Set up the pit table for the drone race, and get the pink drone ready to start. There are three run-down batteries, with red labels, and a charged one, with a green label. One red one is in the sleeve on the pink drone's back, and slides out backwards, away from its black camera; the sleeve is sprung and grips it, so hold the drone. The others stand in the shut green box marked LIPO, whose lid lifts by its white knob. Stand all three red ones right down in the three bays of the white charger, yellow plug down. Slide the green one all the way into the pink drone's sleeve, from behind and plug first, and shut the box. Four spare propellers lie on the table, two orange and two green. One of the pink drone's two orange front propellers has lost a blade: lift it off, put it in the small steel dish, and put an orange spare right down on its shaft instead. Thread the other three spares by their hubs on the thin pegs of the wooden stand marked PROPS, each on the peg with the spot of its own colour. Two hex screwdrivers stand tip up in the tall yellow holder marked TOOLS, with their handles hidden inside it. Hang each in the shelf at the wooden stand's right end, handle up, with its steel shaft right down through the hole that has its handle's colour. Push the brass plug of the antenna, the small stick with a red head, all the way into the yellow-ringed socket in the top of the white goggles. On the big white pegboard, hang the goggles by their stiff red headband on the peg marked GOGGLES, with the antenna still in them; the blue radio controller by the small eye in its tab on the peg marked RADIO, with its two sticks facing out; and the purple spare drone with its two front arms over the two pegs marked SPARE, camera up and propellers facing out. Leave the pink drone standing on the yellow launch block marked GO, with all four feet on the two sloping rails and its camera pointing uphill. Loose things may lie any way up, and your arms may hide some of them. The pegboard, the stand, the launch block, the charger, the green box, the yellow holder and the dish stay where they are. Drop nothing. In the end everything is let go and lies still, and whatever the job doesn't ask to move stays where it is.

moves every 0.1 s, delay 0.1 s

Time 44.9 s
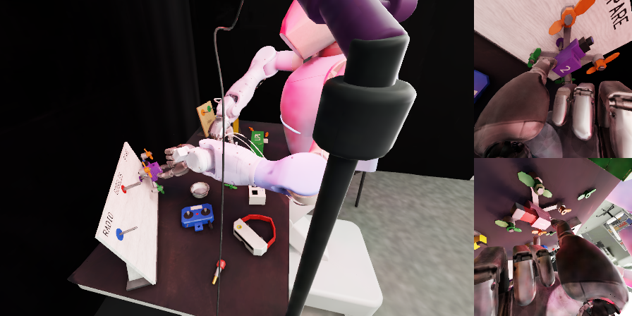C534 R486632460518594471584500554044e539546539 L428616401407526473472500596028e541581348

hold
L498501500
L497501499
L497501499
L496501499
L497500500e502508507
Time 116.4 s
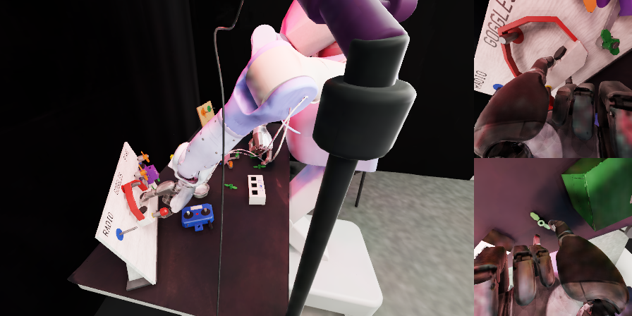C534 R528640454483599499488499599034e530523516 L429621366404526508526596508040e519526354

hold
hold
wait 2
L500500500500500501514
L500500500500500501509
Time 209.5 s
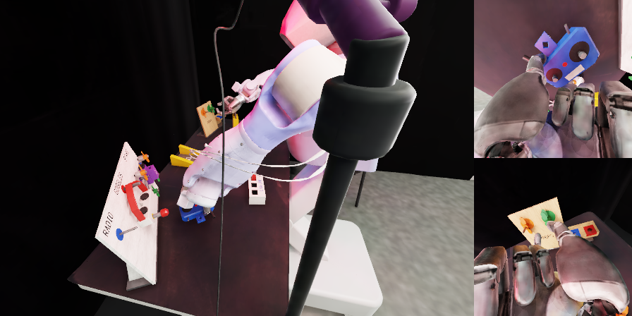C534 R472607548403506525520455587026e592552567 L467631375474597499454488588072e531525339

R502490491515489500500 L501493495507487497500
R503490491515488500500 L501493495508487497500
R503490491515488500500 L501493496508487497500
R502490491514489500500 L501492496508487497500
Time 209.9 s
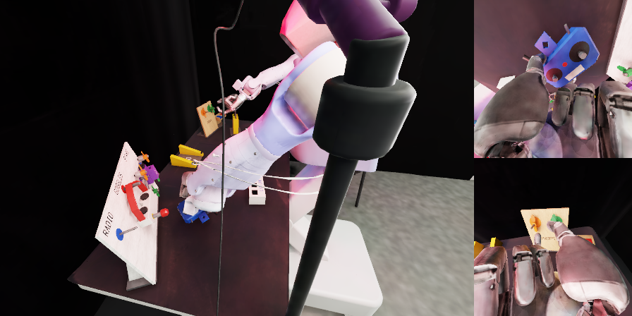C534 R473602544400501507504434575026e593550567 L468627373478597507436481574072e537526334

R503491491514490500500 L501492495508487497500
R503492491515490501500 L501493495508488497500
R504494493516490502500 L500493495508488497500
R504495493516491502500 L500493495508487497500
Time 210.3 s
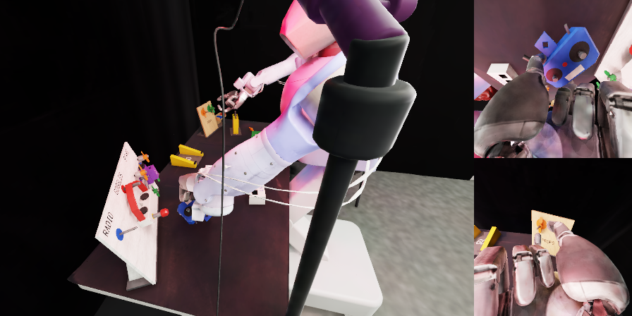C534 R475599540400499492496418557026e595548567 L468624371481597515422476558072e543527330

R505496494516492502500 L500493495508487497500
R505497494516492503500 L499493494509487497500
R505498495516492504500 L498493494509487497500
R505499495517493504500 L498494495508488497500
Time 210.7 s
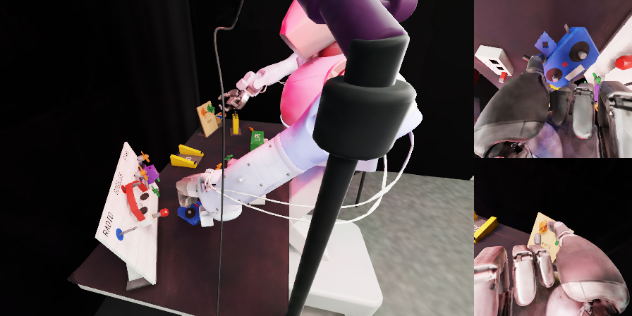C534 R477597537402497479495406535026e596547567 L468621369482596523412474539072e548530326

R505499496517493504500 L498494495508488498500
R506500496516493504500 L498493494509487498500e517510491
R506501496516493505500 L497493493509487498500
R506501496517494505500 L497494493509487498500
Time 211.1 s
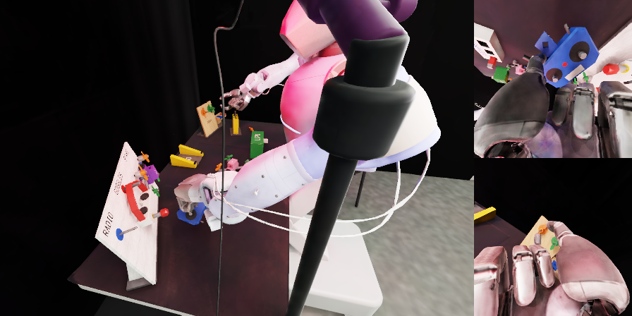C534 R479597536405497469499401513026e597547567 L467619366480593531406473520072e554533323

R506500496516494505500 L497494494509488498500
R506501497516494505500 L497494494509488497500
R506502497517494506505 L497495493509487497500
R506502496517494506505 L497496493509487498500
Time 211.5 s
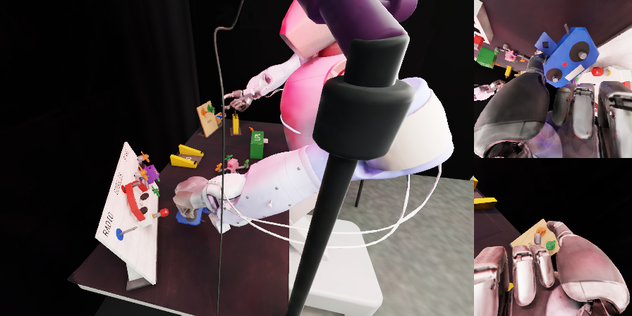C534 R481597534409498459509402484029e599546567 L465616363476588540403476496072e559536321

R506502497516494506500 L497497493509488498500
R506502497516494505500 L497497492509488498500
R506502497516494506500 L498499491509488498500
R506503498516495506500 L498500491510488497500
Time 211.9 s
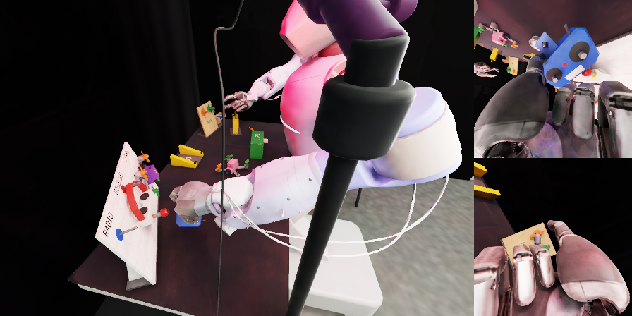C534 R483598533413501451519409464030e600546567 L464615360472584547405480478072e563539320

R506503497516494506500 L498501491510489497500
R506503497517494506500 L498502490509489498500
R506504498516495507500 L499505489510489498500
R507504498516495507500 L499507488511489498500
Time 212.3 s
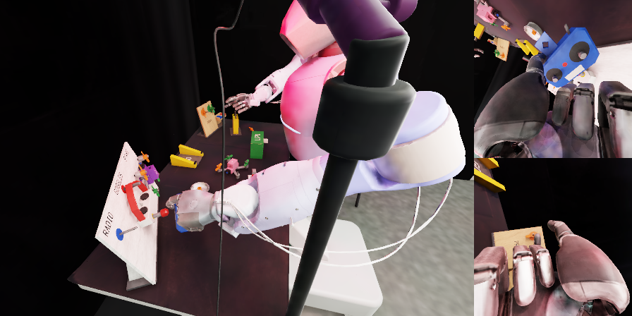C534 R486599531418505444534425444030e600546567 L463617355465576555410490457072e563539320

R506504498516495506500 L499507489510490498500
R506503499515495506500 L499508489509490498500
R504502500509497504500 L500505493506494499500
R504502500510497504500 L500504493506494498500
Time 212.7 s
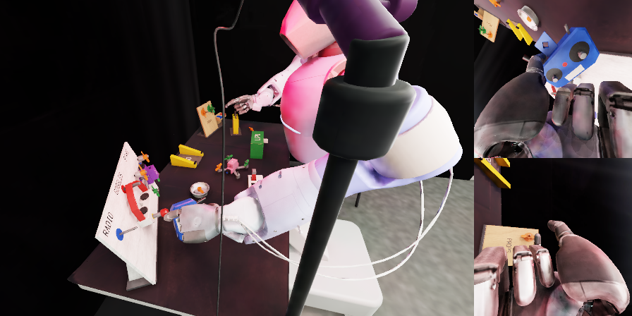C534 R488600530420509440542437434030e600546567 L463619352461571559416497447072e560538321

R505503498515495506500 L498505490509490498500
R506504498516494507500 L498505490510489498500
R506504498516494507500 L498503491510490498500
R507504499517495507500 L498501490509489498500
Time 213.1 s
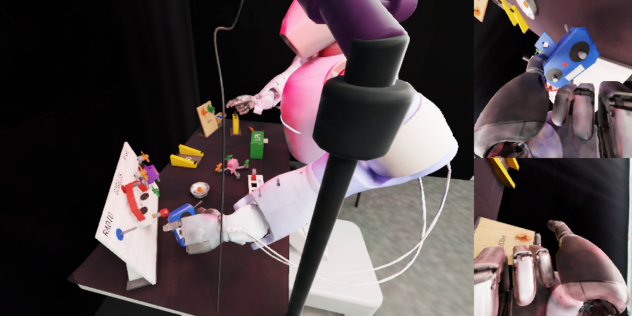C534 R491602529425517436555462425030e600547567 L462621347452562562427510433072e559538321

R507504499516495507500 L497500491509489497500
R506504499516494507500 L497499491510488497500
R506504499516494506500 L497498492509488497500
R506504499516494506500 L497496492509488497500
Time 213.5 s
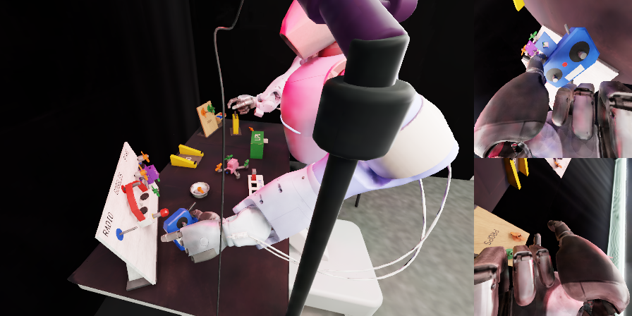C534 R494603528429526435565487425030e601547567 L461620343444556561440524423072e560538321

R507504499516494507500 L497494492509488498500
R507504500516494507500 L497494492508488498500
R507505500516494506500 L496494493508488497500
R507505501517493506500 L496493493509488497500
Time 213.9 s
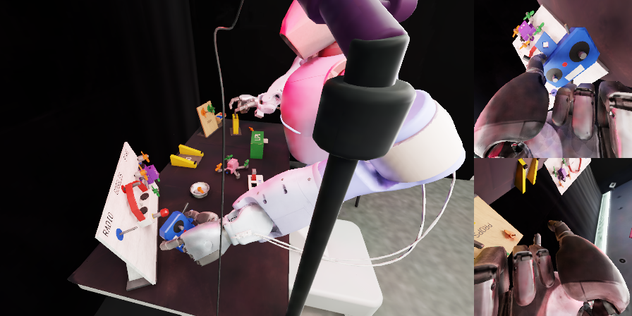C534 R497605528433535435572512432030e601547567 L459618339435551556456536417072e563539320

R506505501517493506500 L496493493509488497500
R506505501516493505500 L496494493509488497500
R507505502516493505500 L496494493509488498500
R507505503516493505500 L496495493509488498500
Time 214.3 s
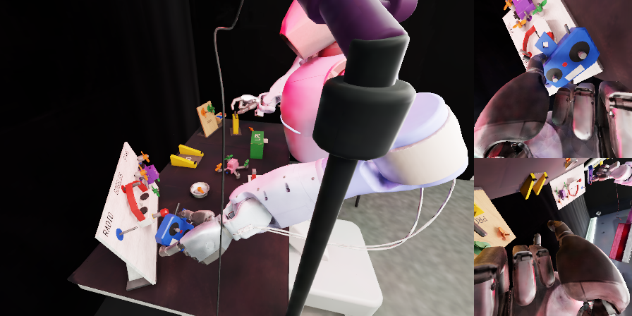C534 R500608528437546438577533446030e602546567 L458615336427547550474549417072e564540320

R507506503516493505500 L496495494509488497500
R507507504516492505500 L496496495510488498500
R507507504516492504500 L496496494510489498500
R508507504516492503500 L496497495510490498500
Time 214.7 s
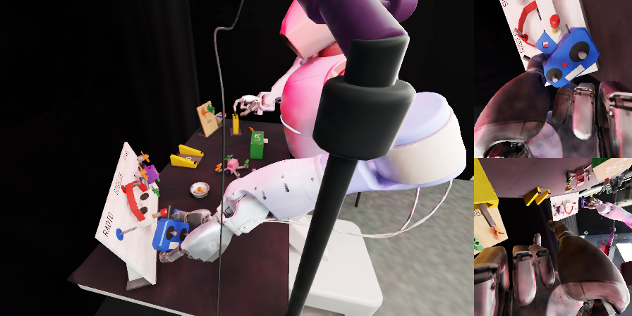C534 R503611529441557442580550467030e603545567 L456614333421543544490562422072e564539320

R508507506516492503500 L497498495510489498500
R508508507516492502500 L496498495510489499500
R508509507515492501500 L496499495510490499500
R504505504509495501500 L498499497505494499500
